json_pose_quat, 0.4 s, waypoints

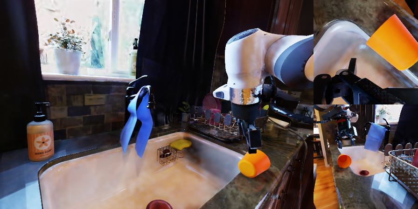R 315 26 322, -3 -42 -91, -65 70 -30, 88. Camera 140 574 516, 76 -62 -18, -62 -78 8
{"arm": {"position": [0.315, 0.026, 0.322], "rotation": [0.089, 0.336, -0.917, 0.195], "gripper": 0.088}}

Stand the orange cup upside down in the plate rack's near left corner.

{"arm": {"position": [0.307, 0.048, 0.328], "rotation": [0.197, 0.526, -0.781, 0.272]}}
